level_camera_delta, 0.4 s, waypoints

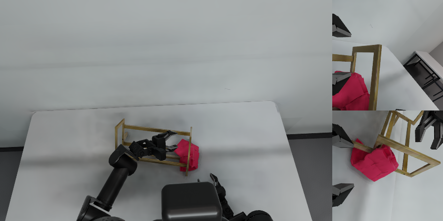R 189 1267 259, -38 33 87, 92 1 40, 67. L 32 1131 425, 86 36 36, 2 68 -73, 65. Camera 1348, -1 88 47, 100 1 0

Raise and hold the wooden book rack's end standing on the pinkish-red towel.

R490503502501499500499 L524497522505511504499
